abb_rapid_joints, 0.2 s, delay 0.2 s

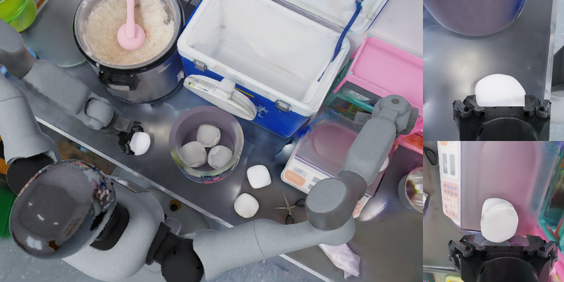R joints -131 -50 60 49 20 10 -70, 585 -601 222, 4 -32 -95, 99 11 0, 100. L joints 127 43 -41 -131 -71 19 -3, 251 170 32, 6 -30 -95, -98 -20 0, 86. Camera 76 -245 1397, 23 12 -97, 48 -88 0
T_ROB_R: MoveAbsJ [-131.5,-50.0,60.4,48.8,20.4,9.5,-69.7], vmax, fine, tool0;
T_ROB_R: g_MoveTo 99.5;
T_ROB_L: MoveAbsJ [126.7,42.5,-40.7,-131.0,-71.0,19.0,-2.5], vmax, fine, tool0;
T_ROB_L: g_MoveTo 86.3;

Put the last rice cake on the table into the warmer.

T_ROB_R: g_MoveTo 100.3;
T_ROB_L: MoveAbsJ [117.0,41.2,-37.9,-134.8,-72.4,21.2,1.7], vmax, fine, tool0;
T_ROB_L: g_MoveTo 80.0;
